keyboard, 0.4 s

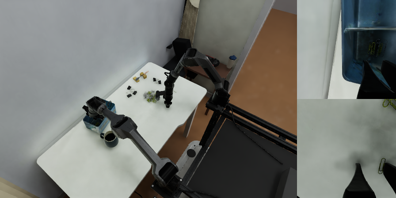R 147 1106 870, 3 100 -5, 13 4 99, 42. L -353 1011 689, -24 94 23, 86 32 -40, 25. Camera 1120, 0 77 64, 100 0 0

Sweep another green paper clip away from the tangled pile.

R> d6 f1 s47 q10 l2 x1 L> d31 r11 w5 k4 e2 l4 z2
